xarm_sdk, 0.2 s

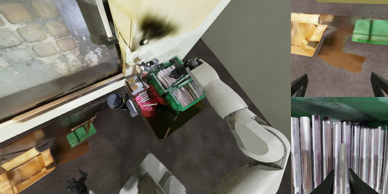R 602 -734 143, 31 -1 -95, -10 -99 -2, 21. L 606 300 -295, 80 11 -59, 2 -99 -16, 89. Base. Head -50 31. Camera 574 -214 788, 7 -35 -93, -72 -66 20
right.set_servo_cartesian([601.6, -734.0, 143.1, -178.8, -18.1, -6.0])
right.set_gripper_position(198)
left.set_servo_cartesian([605.8, 299.7, -294.7, -164.8, -52.7, -10.7])
left.set_gripper_position(841)
base.move(0.0, 0.0, 0.0)
head.move(-50.2, 31.4)

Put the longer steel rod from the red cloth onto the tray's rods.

right.set_servo_cartesian([599.8, -730.5, 152.3, -179.0, -17.7, -6.1])
right.set_gripper_position(204)
base.move(-0.1, 0.0, 0.0)
